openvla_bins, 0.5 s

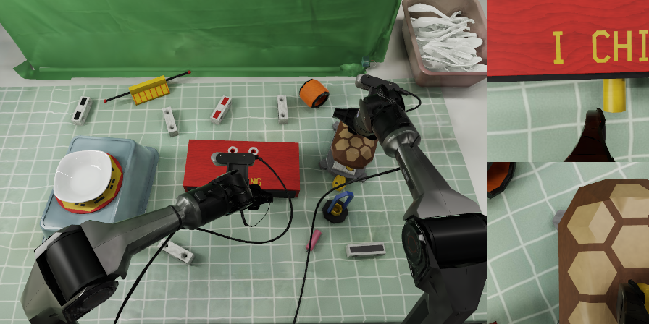R 276 -80 844, 16 7 98, 93 33 -17, 18. L -7 78 827, 5 10 99, 100 3 -6, 41. Camera 848, -2 -45 -89

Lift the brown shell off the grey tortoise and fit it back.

128 139 149 128 128 128 0 128 128 128 128 128 128 102
